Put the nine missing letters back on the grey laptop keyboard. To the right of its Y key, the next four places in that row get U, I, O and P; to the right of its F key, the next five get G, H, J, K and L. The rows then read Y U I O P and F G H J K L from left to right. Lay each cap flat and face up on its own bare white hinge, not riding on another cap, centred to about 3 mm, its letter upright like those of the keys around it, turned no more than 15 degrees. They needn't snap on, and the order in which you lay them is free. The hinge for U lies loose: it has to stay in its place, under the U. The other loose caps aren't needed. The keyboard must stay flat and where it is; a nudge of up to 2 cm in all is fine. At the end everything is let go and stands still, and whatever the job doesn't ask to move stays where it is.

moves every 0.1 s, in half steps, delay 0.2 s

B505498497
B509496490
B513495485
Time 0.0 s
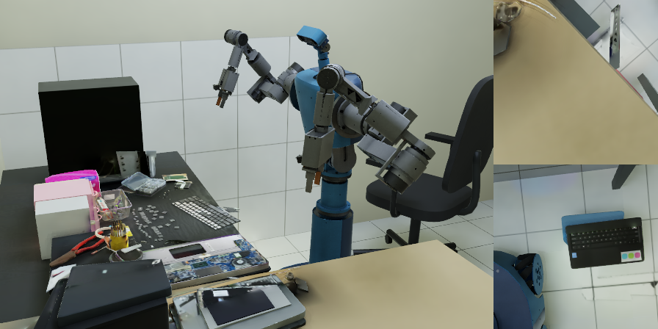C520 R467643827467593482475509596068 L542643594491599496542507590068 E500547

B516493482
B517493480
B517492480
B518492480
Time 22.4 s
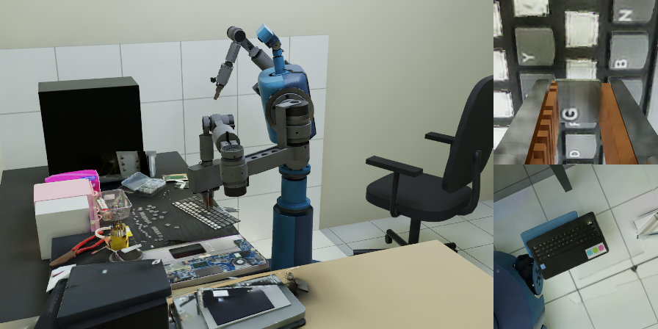C520 R461643866463593493505509599068 L463699683501600500577500564013 E500547

L500516500
L500514500
L500508500
L500502500500498500514
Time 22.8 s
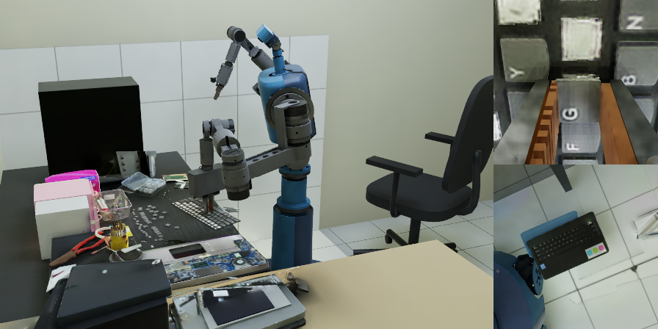C520 R461643866463593493505509599068 L463703683501600500577500564013 E500547

L500500500500498500511
L500490500
L500480502
L492486494500498500500
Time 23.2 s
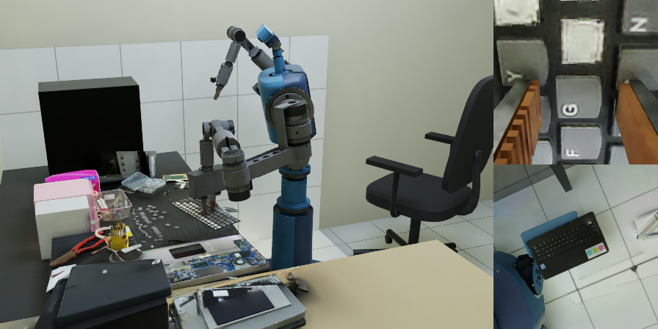C520 R461643866463593493505509599068 L463703683501600500577500564025 E500547

L482496488500494500500
L478500486500492500500
L478500486500492500500
L480500484500492500500
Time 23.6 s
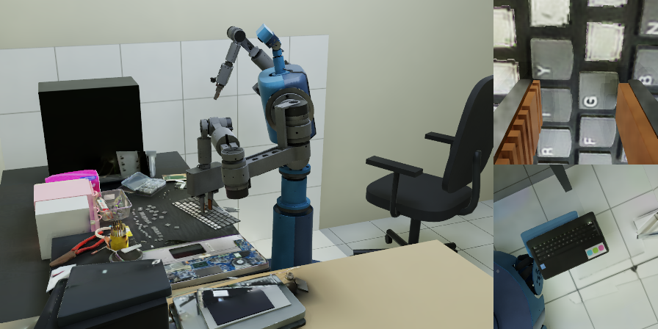C520 R461643866463593493505509599068 L461701683500600500575500566025 E500547

L480500484500494500500
L478500486500494500500
L480500488500492500500
L480500486500492500500
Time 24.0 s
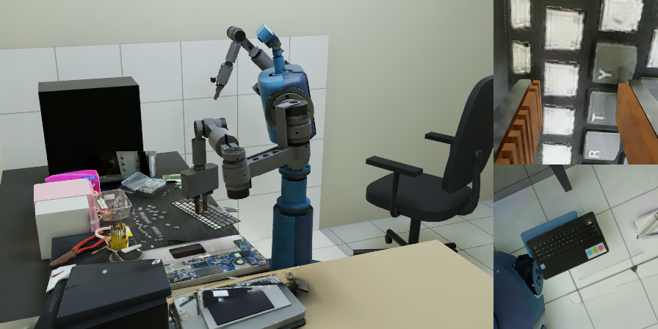C520 R461643866463593493505509599068 L456701679501600500571500570025 E500547

L478498486500492500500
L478500486500492500500
L480500486500494500500
L480500486500494500500
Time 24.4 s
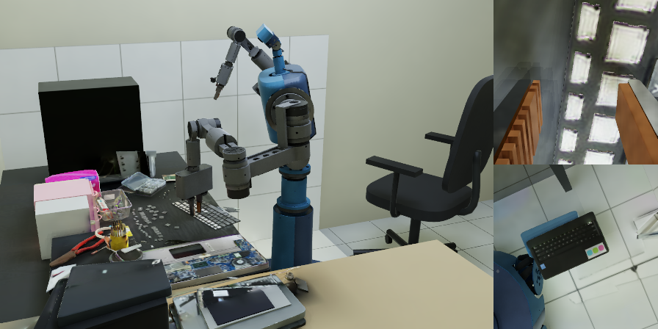C520 R461643866463593493505509599068 L451700676500600500567500574025 E500547

L478500486500492500500
L480500486500492500500
L480498486500492500500
L480500486500492500500
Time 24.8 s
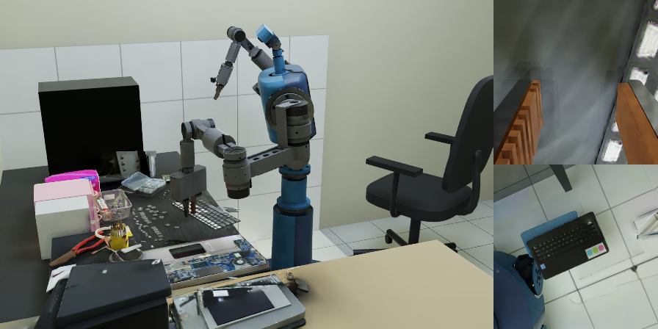C520 R461643866463593493505509599068 L447700673500600499563500578025 E500547

L478500486500494500500
L472488482500494500500
L466476478500492500500
L458468472500492500500
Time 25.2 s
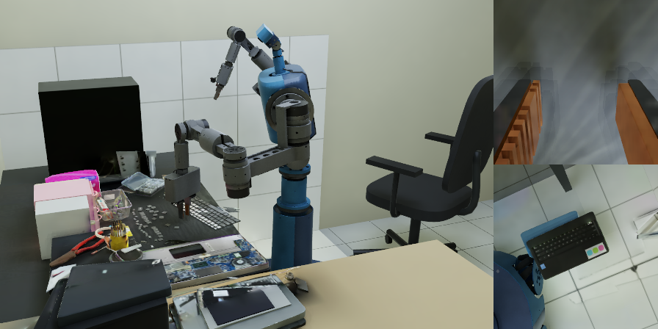C520 R461643866463593493505509599068 L442700669500600500558500581025 E500547

L454466468500492500500
L460470472500492500500
L466474478500494500500
L482486488
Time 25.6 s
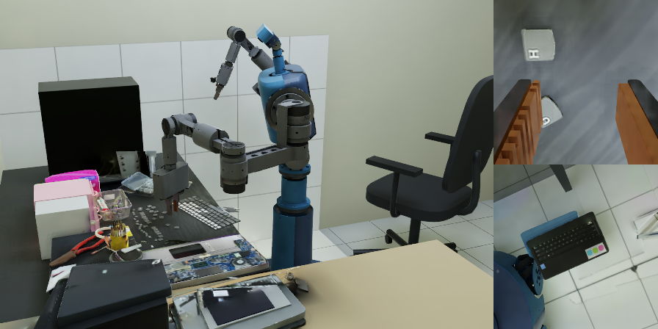C520 R461643866463593493505509599068 L433693663500600500553500585025 E500547

L496496498
hold
hold
L500512500
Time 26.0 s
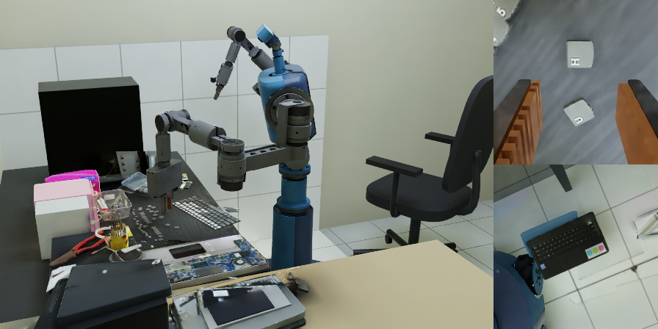C520 R461643866463593493505509599068 L429691661500600500551500586025 E500547

L500524500
L500530500
L498528500
L498526502
L500528502
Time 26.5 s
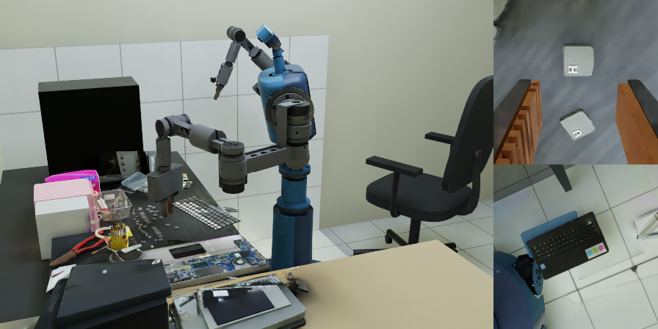C520 R461643866463593493505509599068 L430695661500600500551500586025 E500547

L500528500
L500528500
L500516500
L500512500
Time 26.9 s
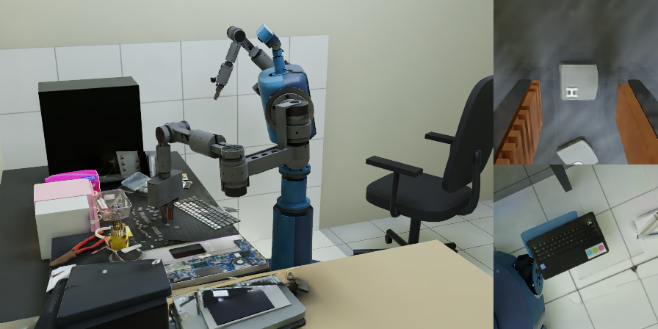C520 R461643866463593493505509599068 L430701661500600500551500586025 E500547

L500514500
L500512500
L500508500
L500504500500500500485
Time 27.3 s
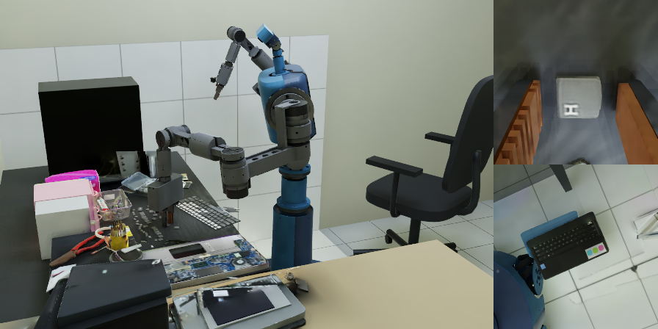C520 R461643866463593493505509599068 L430704661501600500551500586025 E500547

L500502502500500500485
L500498502502500500494
L500500502
hold
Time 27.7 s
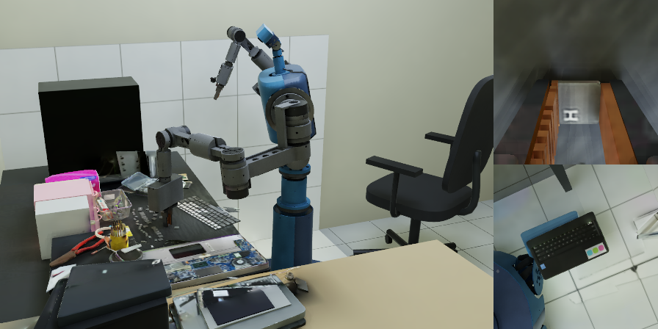C520 R461643866463593493505509599068 L430704661500600500551500586013 E500547

hold
L500490500500500500506
L500478500
L508484506500504500500
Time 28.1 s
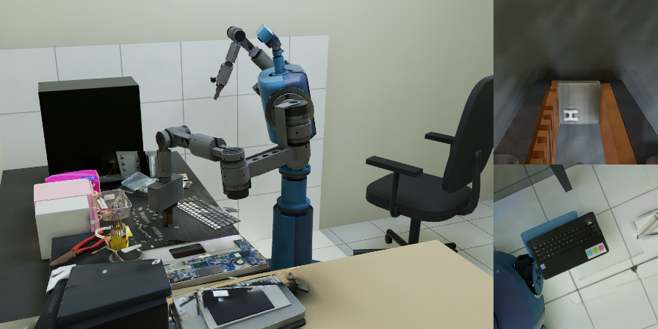C520 R461643866463593493505509599068 L430704661500600500551500586013 E500547

L516496514500508500500
L520500516500510500500
L520500516500510500500
L520500516500508500500
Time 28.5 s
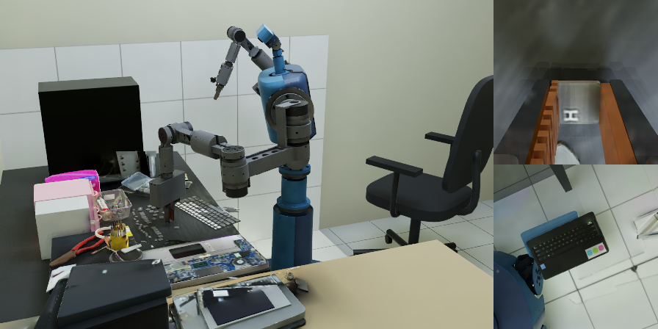C520 R461643866463593493505509599068 L432701663500600501555499584013 E500547

L520498518500508500500
L520498516500508500500
L518500516500508500500
L520500516500510500500
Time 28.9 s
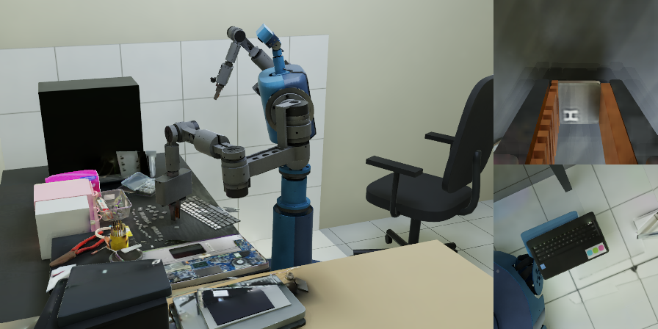C520 R461643866463593493505509599068 L436701667500600501560499580013 E500547

L520500518500510500500
L520500516500508500500
L520500516500508500500
L520500516500510500500
